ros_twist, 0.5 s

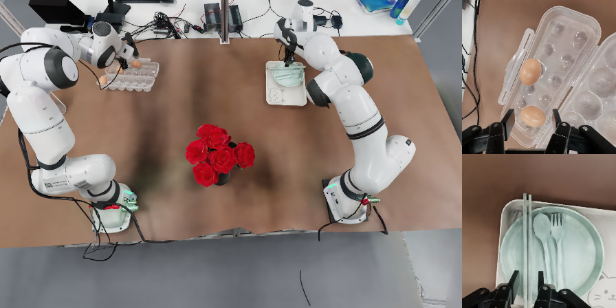R 727 -341 75, -1 2 -100, -100 -2 1, 30. L 719 546 109, 37 13 -92, -85 -35 -39, 55. Camera -301 24 1160, 40 -3 -91, -4 -100 1

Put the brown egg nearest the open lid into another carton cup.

right_twist: {linear: {x: 0.000, y: 0.000, z: 0.001}, angular: {x: 0.00, y: 0.00, z: 0.00}}
right_gripper: {position: 0.030}
left_twist: {linear: {x: 0.024, y: -0.033, z: -0.004}, angular: {x: 0.05, y: -0.05, z: -0.29}}
left_gripper: {position: 0.055}
